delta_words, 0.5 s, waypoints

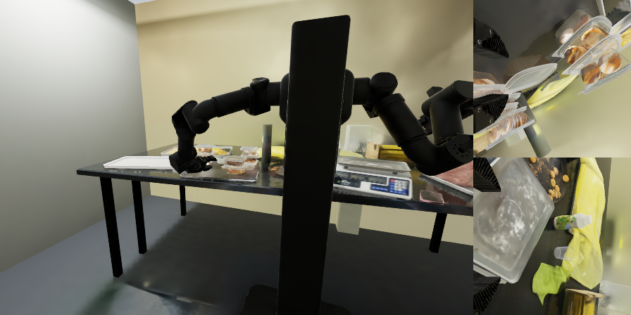R 820 103 1008, -7 57 82, 100 3 6, 105. L -153 318 1303, 47 16 87, 52 -84 -13, 49. Camera 391, 0 21 98, 100 -1 0

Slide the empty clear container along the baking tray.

L right 9 down 6 away 23 tipnear 7 ccw 1 tipright 16 close 21
